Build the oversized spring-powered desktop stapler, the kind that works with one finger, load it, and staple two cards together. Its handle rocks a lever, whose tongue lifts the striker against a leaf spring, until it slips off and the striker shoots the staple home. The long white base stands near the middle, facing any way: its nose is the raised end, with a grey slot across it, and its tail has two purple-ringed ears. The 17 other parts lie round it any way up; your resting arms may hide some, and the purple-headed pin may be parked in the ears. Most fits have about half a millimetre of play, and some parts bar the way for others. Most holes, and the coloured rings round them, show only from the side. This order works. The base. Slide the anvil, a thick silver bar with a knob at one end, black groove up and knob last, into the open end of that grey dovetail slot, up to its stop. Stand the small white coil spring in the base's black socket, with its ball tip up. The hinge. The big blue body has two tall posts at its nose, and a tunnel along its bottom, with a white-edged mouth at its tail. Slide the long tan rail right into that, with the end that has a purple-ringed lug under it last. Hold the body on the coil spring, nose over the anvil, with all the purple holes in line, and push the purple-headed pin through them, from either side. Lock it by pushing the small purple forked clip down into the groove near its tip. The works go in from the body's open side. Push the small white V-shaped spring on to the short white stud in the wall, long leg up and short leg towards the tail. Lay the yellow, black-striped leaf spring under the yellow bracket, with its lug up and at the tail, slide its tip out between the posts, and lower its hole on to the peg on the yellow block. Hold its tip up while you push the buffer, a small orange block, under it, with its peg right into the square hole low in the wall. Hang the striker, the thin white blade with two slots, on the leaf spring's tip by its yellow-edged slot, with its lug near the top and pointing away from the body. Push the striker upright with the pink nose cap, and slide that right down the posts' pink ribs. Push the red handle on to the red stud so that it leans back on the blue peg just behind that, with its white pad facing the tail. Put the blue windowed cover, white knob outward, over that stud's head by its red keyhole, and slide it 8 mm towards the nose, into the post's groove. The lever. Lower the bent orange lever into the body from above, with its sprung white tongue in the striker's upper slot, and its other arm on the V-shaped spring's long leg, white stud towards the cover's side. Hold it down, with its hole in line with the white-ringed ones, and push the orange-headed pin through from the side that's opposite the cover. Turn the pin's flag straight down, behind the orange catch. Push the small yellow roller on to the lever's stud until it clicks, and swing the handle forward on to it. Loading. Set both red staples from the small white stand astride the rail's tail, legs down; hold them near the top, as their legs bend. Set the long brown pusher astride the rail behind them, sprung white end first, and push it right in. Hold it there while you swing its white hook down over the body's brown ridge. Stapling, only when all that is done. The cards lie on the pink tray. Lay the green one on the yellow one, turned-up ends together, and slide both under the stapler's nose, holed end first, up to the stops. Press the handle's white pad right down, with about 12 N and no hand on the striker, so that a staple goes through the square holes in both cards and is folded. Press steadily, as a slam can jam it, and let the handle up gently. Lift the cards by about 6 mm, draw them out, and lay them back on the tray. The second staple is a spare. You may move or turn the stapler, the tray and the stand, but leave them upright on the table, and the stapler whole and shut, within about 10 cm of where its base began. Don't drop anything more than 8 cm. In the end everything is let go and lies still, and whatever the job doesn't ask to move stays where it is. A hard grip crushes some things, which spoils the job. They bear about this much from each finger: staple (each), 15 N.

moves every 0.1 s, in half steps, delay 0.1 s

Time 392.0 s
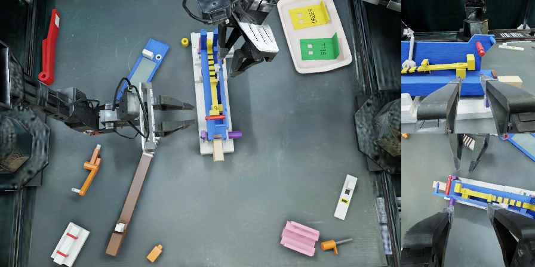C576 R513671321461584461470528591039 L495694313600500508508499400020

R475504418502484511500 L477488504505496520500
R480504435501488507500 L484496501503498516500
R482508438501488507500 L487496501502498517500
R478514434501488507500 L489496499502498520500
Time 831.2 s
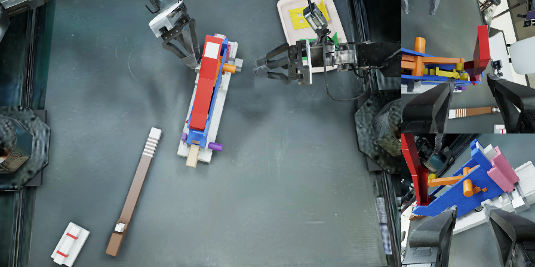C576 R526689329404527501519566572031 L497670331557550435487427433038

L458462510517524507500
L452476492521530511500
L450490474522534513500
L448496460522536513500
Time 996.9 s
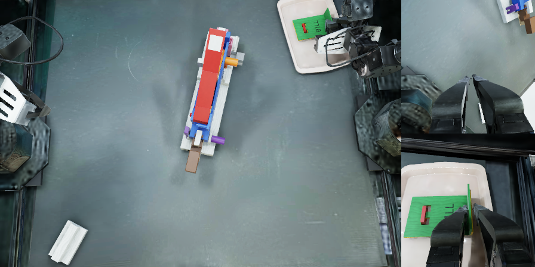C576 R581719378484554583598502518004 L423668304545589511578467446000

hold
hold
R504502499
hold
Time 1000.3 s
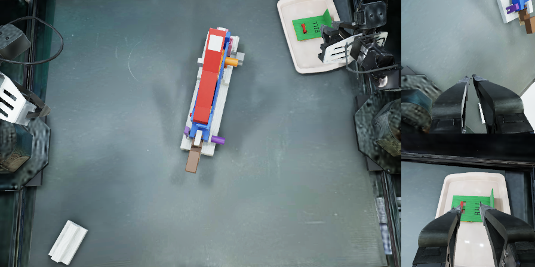C576 R568700364462546580593519533020 L423668304545589511578467446000

R400430460497466530500
R401434452493462528500
R407432446491460526500
R408430442490460522500
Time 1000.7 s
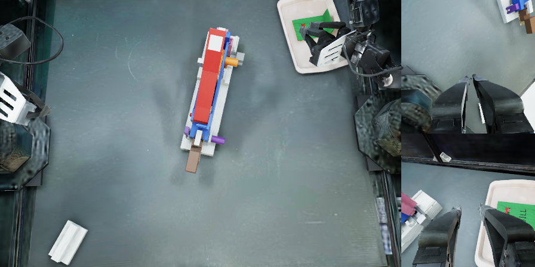C576 R552690355439541568579535550020 L423668304545589511578467446000

R417430434491458516500
R421428429491458514500
R432430424492456509500
R439432420493456504500
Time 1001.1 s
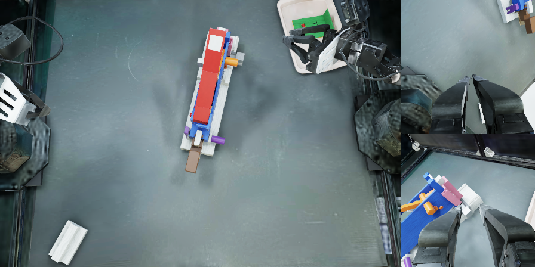C576 R539680342421540547561546564020 L423668304545589511578467446000

R456438424496458498500
R468440424498460494500
R478452445499468496500
R489454446498468491500
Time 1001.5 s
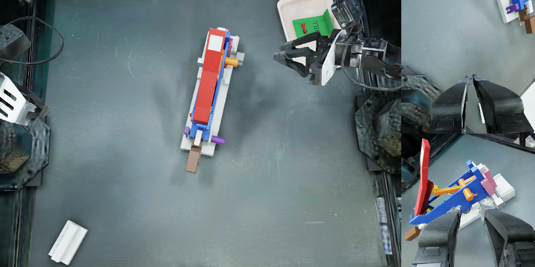C576 R534672328415545528548544576020 L423668304545589511578467446000

R499454439494466487500
R515450439494468481500
R530456446499472474500
R548464460505476466500
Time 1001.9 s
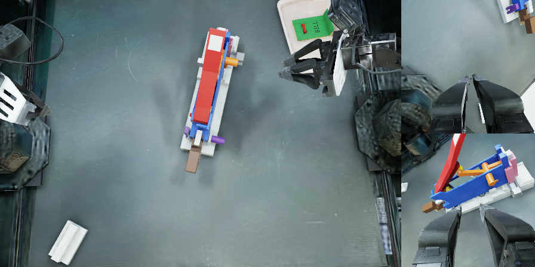C576 R538667317418556509537541583020 L423668304545589511578467446000

R558468472508480464500
R570474483509486462500
R579476489512490462500
R553480496508494476500
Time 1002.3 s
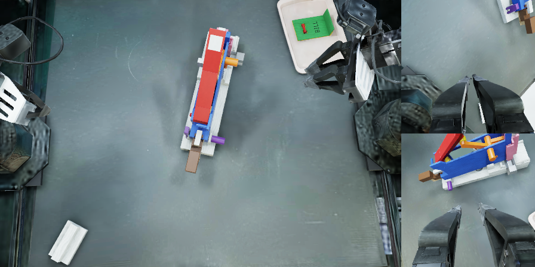C576 R552665313433574505538528588020 L423668304545589511578467446000

R554484500508496476500
R564486502507496472500
R556486503507498475500
R556492503507498478500
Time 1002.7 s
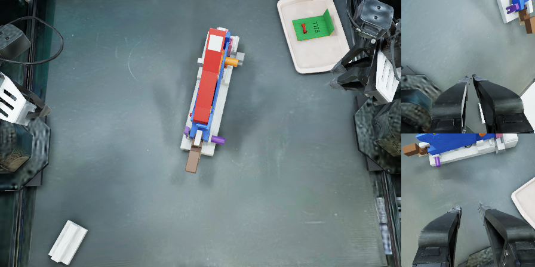C576 R563664313445583507538518591020 L423668304545589511578468446000

R556498506507498478500
R555502505507498478500
R541500507507500483500
R522506504505498490500
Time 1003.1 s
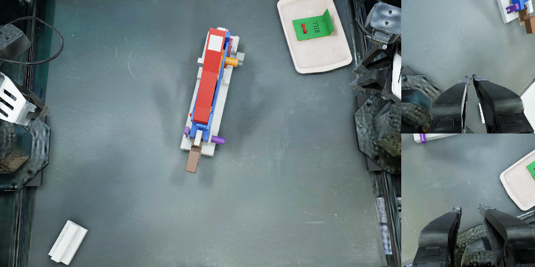C576 R573666313457590510539509591020 L423668304545589511578468446000

R513512502503498495500
R508516500
R507520499500498494500
R503518500
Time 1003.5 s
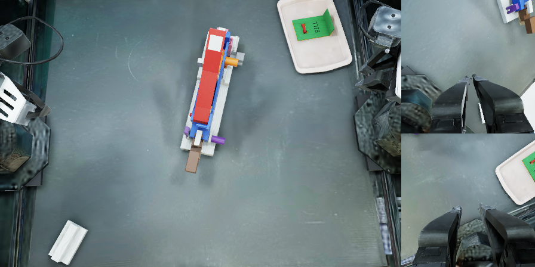C576 R576668314459591511539507592020 L423668304545589511578468446000

R503518500500498494500
R503518500
R503516500
R503510500
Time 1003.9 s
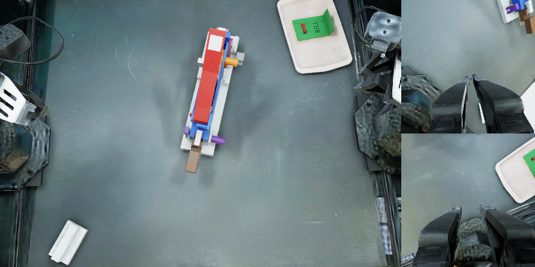C576 R577671314461591511539506592020 L423668304545589511578468446000

R500504500
hold
hold
hold
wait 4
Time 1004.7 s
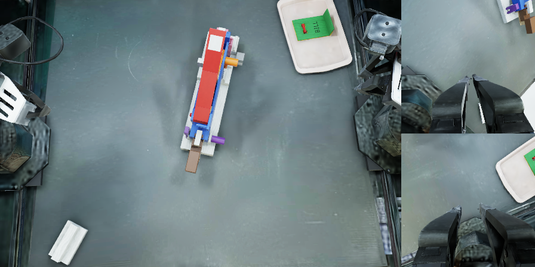C576 R577672313461592510538506592020 L423668304545589511578468446000

hold
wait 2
L500498500500500500530
L500498500500500500530
L499498501500500500522
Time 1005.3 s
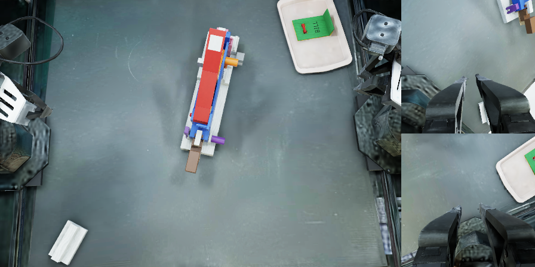C576 R577672313461592510538506592020 L423668304545589511578468446026

hold
hold
hold
hold
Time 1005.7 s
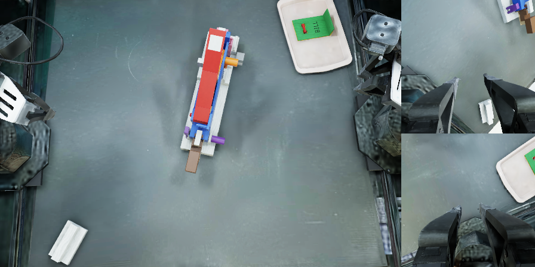C576 R577672313461592510538506592020 L423668304544589511578468446030

hold
hold
hold
hold
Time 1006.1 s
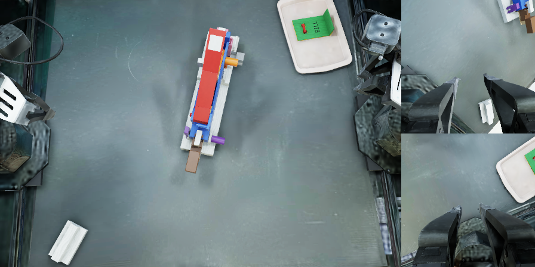C576 R577672313461592510538506592020 L423668304544589511578468446030

hold
hold
hold
hold
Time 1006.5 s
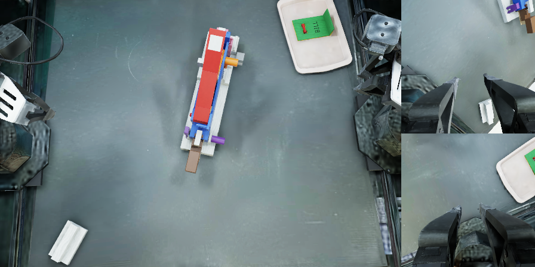C576 R577672313461592510538506592020 L423668304544589511578468446030

hold
hold
hold
hold
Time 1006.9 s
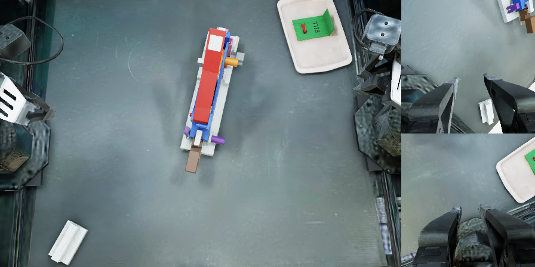C576 R577672313461592510538506592020 L423668304544589511578468446030

done
